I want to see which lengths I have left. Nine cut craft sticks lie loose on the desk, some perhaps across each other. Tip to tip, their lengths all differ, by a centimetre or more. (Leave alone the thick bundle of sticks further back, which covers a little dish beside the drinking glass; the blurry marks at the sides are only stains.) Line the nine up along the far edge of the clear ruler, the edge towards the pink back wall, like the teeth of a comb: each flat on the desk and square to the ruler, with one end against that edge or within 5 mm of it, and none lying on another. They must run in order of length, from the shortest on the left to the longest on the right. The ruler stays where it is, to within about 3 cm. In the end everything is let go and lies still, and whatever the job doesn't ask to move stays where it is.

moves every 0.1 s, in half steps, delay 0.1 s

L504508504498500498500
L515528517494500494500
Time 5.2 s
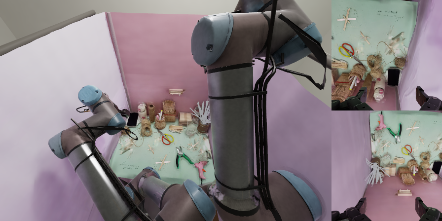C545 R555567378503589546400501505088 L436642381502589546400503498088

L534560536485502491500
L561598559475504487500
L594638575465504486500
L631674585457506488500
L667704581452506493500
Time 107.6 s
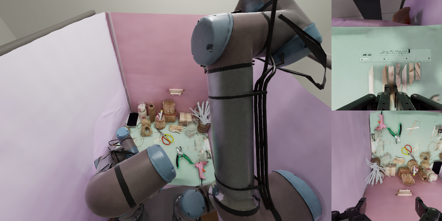C545 R555567378503589546400501505087 L439738364500600500401501512008

hold
hold
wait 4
L500508502
L500516502
L500522502
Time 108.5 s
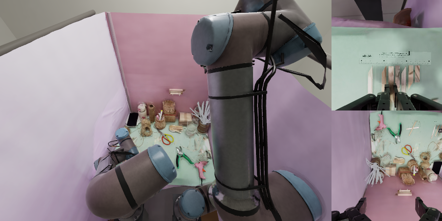C545 R555567378503589546400501505087 L439738363500600500400500510008

L500526502
L500526500
L500526500
L500524500
L502518500
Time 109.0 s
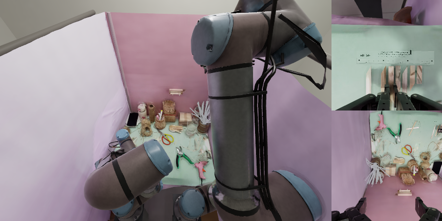C545 R555567378503589546400501505087 L439741363500600500400500510008

L502512500
L502508500
L502504500
L500502500500500500514
L500502500500500500513
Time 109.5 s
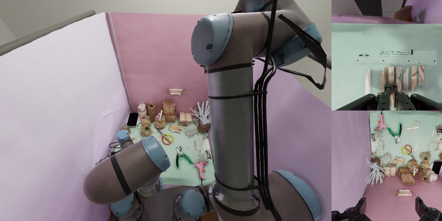C545 R555567378503589546400501505087 L439743363500600500400500510008

L500500500500500500513
L500500500500500500513
L500500500500500500512
hold
hold
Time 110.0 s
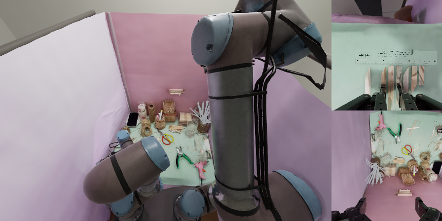C545 R555567378503589546400501505087 L439743363500600500400500510022

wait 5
L500490500
L500478500
L506470498
L512462499
L512468499
L510476499
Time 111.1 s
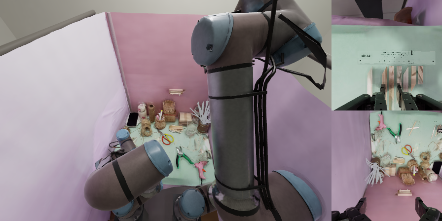C545 R555567378503589546400501505087 L440741363500600500400500510022

L506486500
L504492502
L502496502
hold
hold
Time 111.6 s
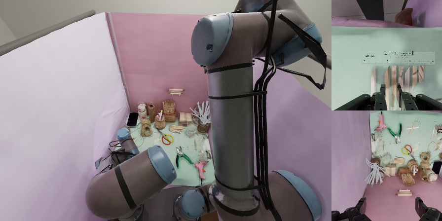C545 R555567378503589546400501505087 L441738363500600500400500510022

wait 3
L508500502500502500500
L533500508500506500500
L569498514500512500500
L613498520500518500500
L655498517500524500500
L691498509500528500500
L716498494500532500500
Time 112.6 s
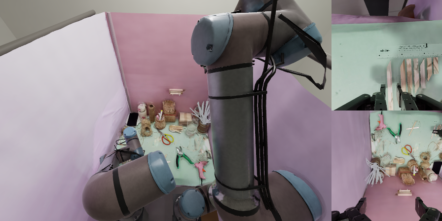C545 R555567378503589546400501505087 L453738365500600500401500517022

L729498477500532500500
L726498459500532500500
L709498446500530500500
L677498442500526500500
L633498450500520500500
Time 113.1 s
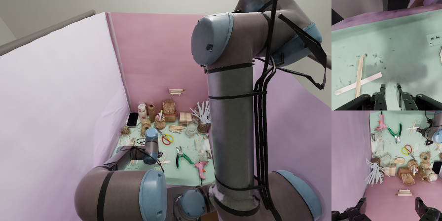C545 R555567378503589546400501505087 L485737362500600500405500532022

L586500463500512500500
L551500477500508500500
L525500489
L512500493
L506500498
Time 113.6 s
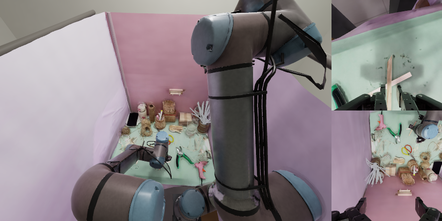C545 R555567378503589546400501505087 L499737357500600500408500539022

hold
hold
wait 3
L498506500
L498510500
L498514500
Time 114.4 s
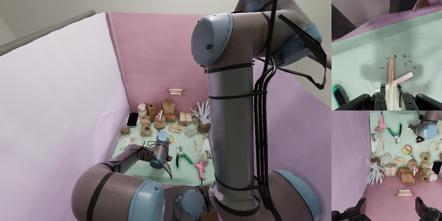C545 R555567378503589546400501505087 L499737357500600500408500539022

L498518500
L498518498
L498516498
L498514498
L500512498
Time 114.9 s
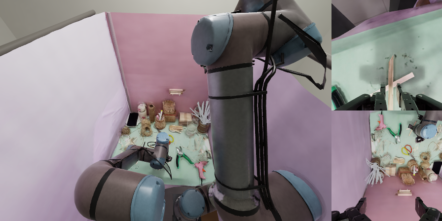C545 R555567378503589546400501505087 L499740357500600500408500539022

L500512500500500500494
L500510500500500500494
L500510500500500500494
L500510498
L500510498
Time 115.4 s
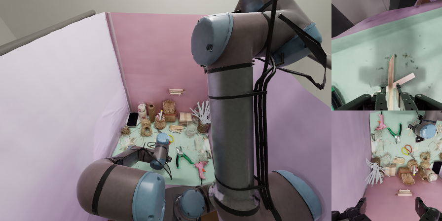C545 R555567378503589546400501505087 L499741357500600500408500539018

L500510498
L500510498
L500508498
L500508498
L498508498
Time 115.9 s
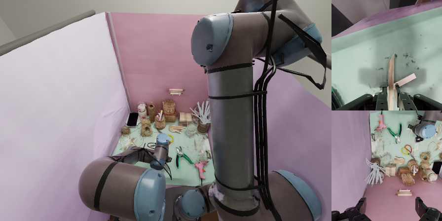C545 R555567378503589546400501505087 L499742357500600500408500539016

L498510498
L498508498
L500506498
L500504498
hold
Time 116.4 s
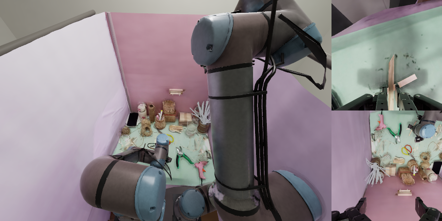C545 R555567378503589546400501505087 L499743357500600500408500539016

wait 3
L500502500
hold
hold
L500500500500500500483
L500500500500500500483
L500500500500500500483
hold
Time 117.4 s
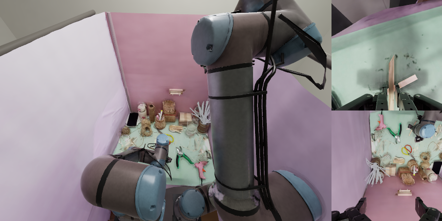C545 R555567378503589546400501505087 L499744357500600500408500539013

L500500500500500500491
L500500500500500500492
L500500500500500500492
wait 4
L500488500
L500476500
L494466500
L488458505
L486464505
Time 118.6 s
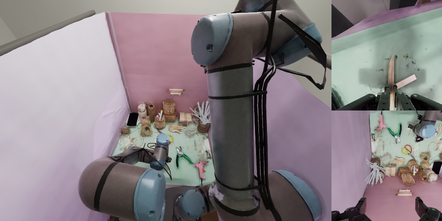C545 R555567378503589546400501505087 L499742357500600500408500539009

L488472505
L492482504
L496490504
L498494504
L498496504
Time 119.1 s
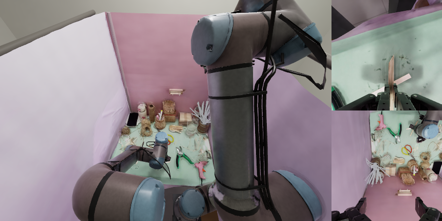C545 R555567378503589546400501505087 L498738357500600500408500539009

L498496502
hold
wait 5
L490502507500498500492
L459502520500492500492
L416502539500482500492
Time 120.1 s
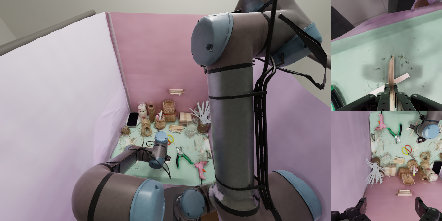C545 R555567378503589546400501505087 L497738357500600500408500539009

L367502554500472500492
L325500558500464500492
L297500554500458500492
L290500540500458500492
L305502523498462500492
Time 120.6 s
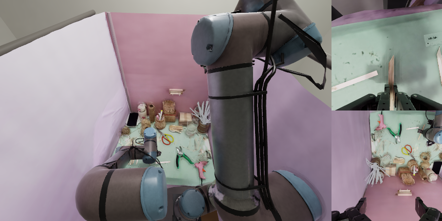C545 R555567378503589546400501505087 L477738365500600500403500525009

L346502509498470500492
L396502502498480500492
L440502497500488500492
L468502498500494500492
L486502497
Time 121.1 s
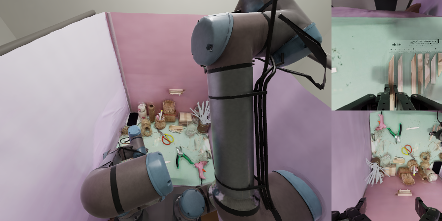C545 R555567378503589546400501505087 L456738368500600500401500511009

L494500498
hold
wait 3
L500510500
L500518500
L500524502
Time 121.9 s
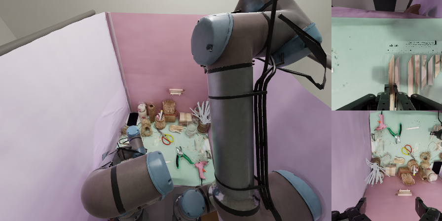C545 R555567378503589546400501505087 L454738367500600500401500510009

L500526502
L500526502
L500526502
L500524500
L500518500
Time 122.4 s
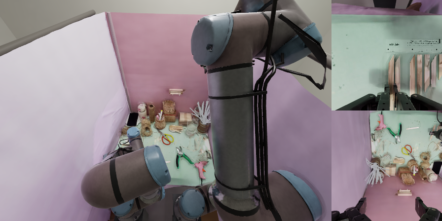C545 R555567378503589546400501505087 L454742368500600500401500510009

L500512500
L502508500
L500504500
L500502500500500500514
L500500500500500500513
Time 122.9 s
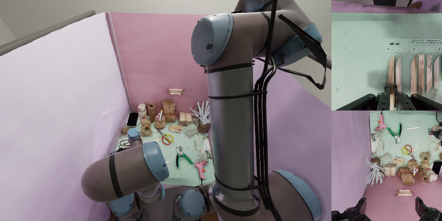C545 R555567378503589546400501505087 L454744368500600500401500510009

L500500500500500500513
L500498500500500500513
L500498500500500500512
hold
hold
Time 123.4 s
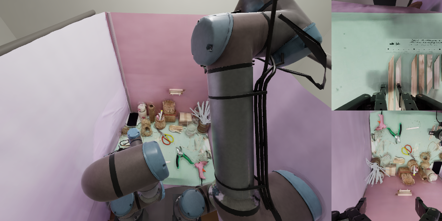C545 R555567378503589546400501505087 L454744368500600500401500510022

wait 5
L500490502
L500480500
L508472500
L514466497
L514472497
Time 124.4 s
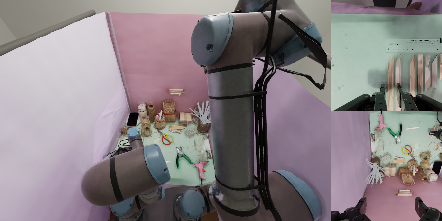C545 R555567378503589546400501505087 L455741368500600500401500510022

L512480497
L508488498
L504494498
L502498498
hold
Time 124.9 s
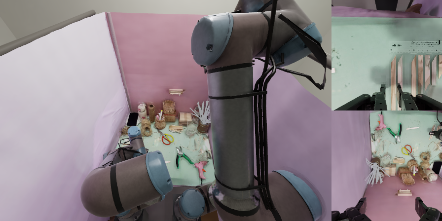C545 R555567378503589546400501505087 L456738367500600500401500510022

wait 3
L506500500500504500500
L522500501500520500500
L548500501500542500500
L578500500500570500500
L606498496500594500500
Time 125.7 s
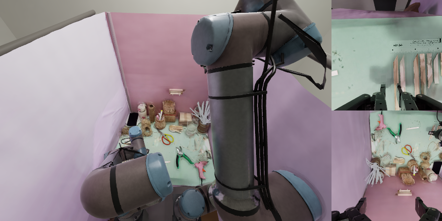C545 R555567378503589546400501505087 L459738367500600500402500518022

L630498489500616500500
L645498480500632500500
L654498469500640500500
L656498459500642500500
L650498453500638500500
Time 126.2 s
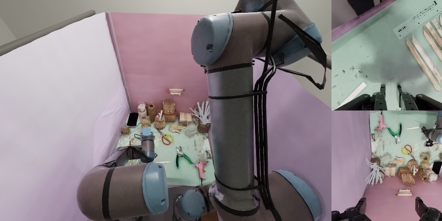C545 R555567378503589546400501505087 L478738365500600500428500570022

L635498450500626500500
L614498453500608500500
L584498463502580500500
L555498475502552500500
L531498486502530500500
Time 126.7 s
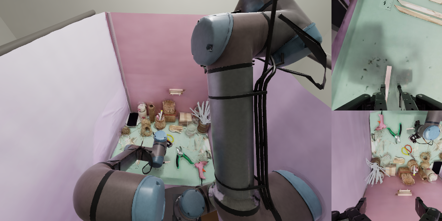C545 R555567378503589546400501505087 L497738358500600499482501598022

L516500493500516500500
L508500498500508500500
hold
hold
hold
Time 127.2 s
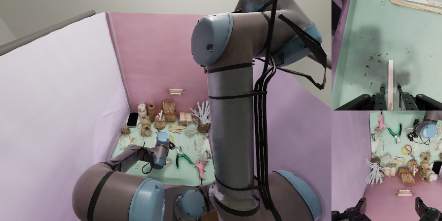C545 R555567378503589546400501505087 L500738357500600500491500600022

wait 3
L498506500
L498510500
L498514500
L500516500
L500516498
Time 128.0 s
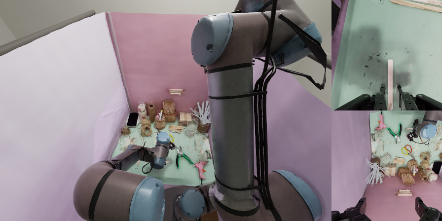C545 R555567378503589546400501505087 L500739357500600500492500600022

L500516498
L500514498
L500512498
L500512498500498500494
L500510498500498500494
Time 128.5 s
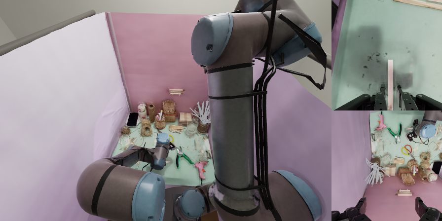C545 R555567378503589546400501505087 L500741357500600500492500600022

L500510498500498500494
L500510498
L500510498
L500510498
L500510498
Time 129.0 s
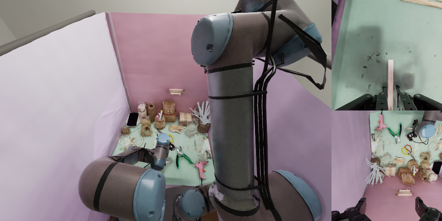C545 R555567378503589546400501505087 L500742357500600500491500600016

L500510498
L500510498
L500508498
L500508498
L500508500
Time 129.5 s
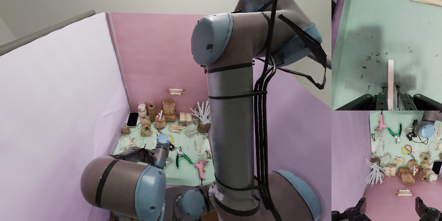C545 R555567378503589546400501505087 L500743357500600500491500600016

L500506500
L500504498
L498504498
hold
hold
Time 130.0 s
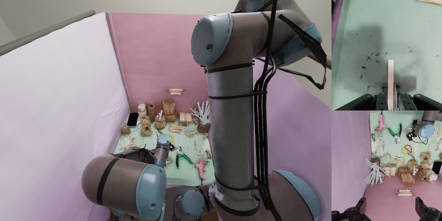C545 R555567378503589546400501505087 L500744357500600500491500600016

hold
hold
hold
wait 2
L500500500500500502483
L500500500500500502483
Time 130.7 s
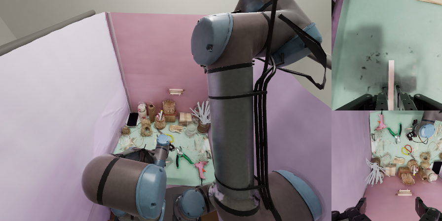C545 R555567378503589546400501505087 L500744357500600500491500600017

L500500500500500502483
hold
L500500500500500500491
L500500500500500500492
L500502500500500500492
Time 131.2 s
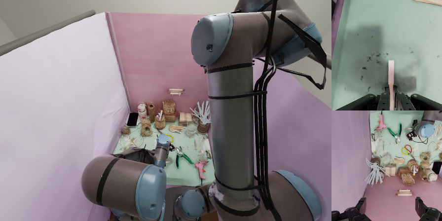C545 R555567378503589546400501505087 L500744357500600500491500600008

L500500502500500500492
L500488500
L500476500
L494466502
L488458505
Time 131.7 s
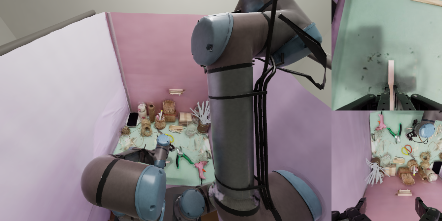C545 R555567378503589546400501505087 L499744356500600500491500600009

L488462505
L490472505
L494482504
L496488502
L498494502
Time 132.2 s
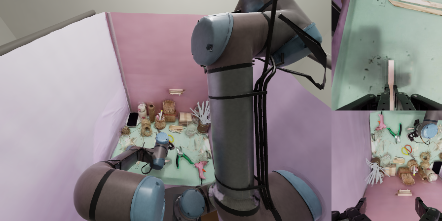C545 R555567378503589546400501505087 L498739357500600500491500600009

L500496502
hold
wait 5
L492500502500494500492
L471500514500476500492
L437500528500450500492
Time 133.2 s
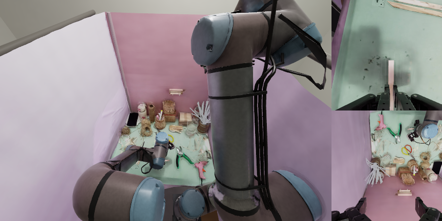C545 R555567378503589546400501505087 L498738357500600500490500600009

L398498542500420500492
L363498548500394500492
L330498548500370500492
L310498541500356500492
L299500530500348500492
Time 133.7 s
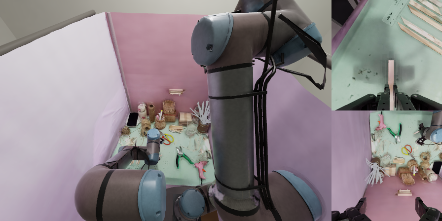C545 R555567378503589546400501505087 L482738364500600500450500586009

L303500515500350500492
L316500503500360500492
L343500493500380500492
L381500489500410498492
L423500490500440498492
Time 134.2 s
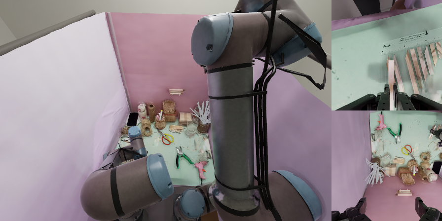C545 R555567378503589546400501505087 L454738367500600500405500530009

L455500493500466498492
L478500495500482500492
L490502497498492500492
L496502496
L498502496
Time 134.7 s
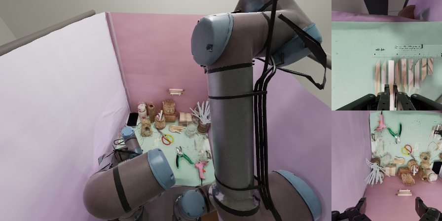C545 R555567378503589546400501505087 L447738366500600500401500511009

hold
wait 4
L502508502
L502516502
L502522502
L502526500
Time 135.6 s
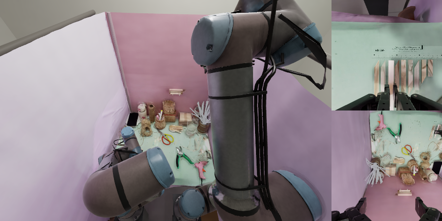C545 R555567378503589546400501505087 L446739366500600499401500510009

L502526498
L502524498
L502524498
L502518500
L502512500
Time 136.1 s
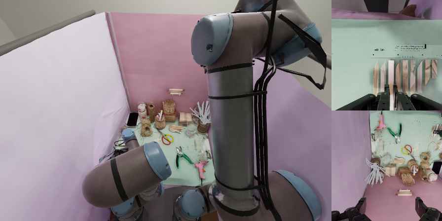C545 R555567378503589546400501505087 L447742366500600499401500510009

L502508500
L502504500
hold
L500502498502500500514
L500502498502500500513
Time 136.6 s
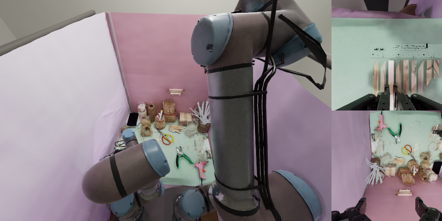C545 R555567378503589546400501505087 L447743366500600499401500510009

L500500498500500500513
L500500500500500500513
L500498500500500500512
hold
hold
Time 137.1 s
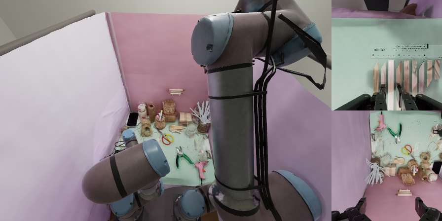C545 R555567378503589546400501505087 L447744365500600500401500510022

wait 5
L500490500
L500480500
L500470500
L500464500
L500470500
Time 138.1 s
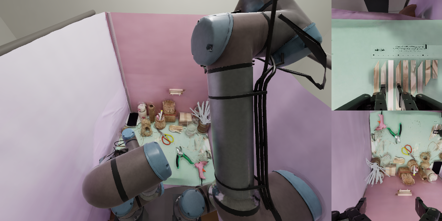C545 R555567378503589546400501505087 L447741365500600500401500510022

L500480500
L500488500
L500494500
hold
hold
